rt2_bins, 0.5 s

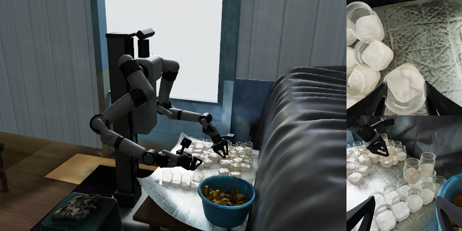R 355 -193 233, 56 79 -27, 82 -58 0, 74. L 473 128 113, 52 -11 -85, -21 -98 -1, 44. Base. Camera 617 -1583 978, -24 91 -34, 97 26 0

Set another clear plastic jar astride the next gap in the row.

0 128 128 128 128 128 128 46 100 74 165 125 130 95 147 128 128 128
